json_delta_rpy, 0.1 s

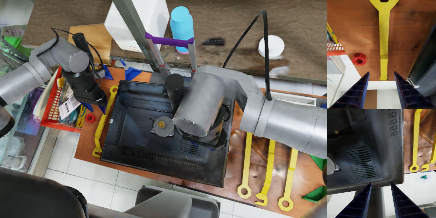R 237 -149 183, -14 -1 -99, -17 -98 4, 42. L 313 277 75, -35 1 -94, -5 -100 1, 53. Camera 179 -173 854, 22 23 -95, 18 -96 -20

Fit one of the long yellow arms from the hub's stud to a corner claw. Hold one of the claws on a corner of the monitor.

{"right": {"position": {"x": -1.5, "y": -6.0, "z": -0.7}, "rotation": {"roll": -0.2, "pitch": 0.3, "yaw": -0.3}, "grip": 0.41}, "left": {"position": {"x": 0.2, "y": -2.8, "z": -0.1}, "rotation": {"roll": -0.1, "pitch": 0.4, "yaw": -0.1}}}
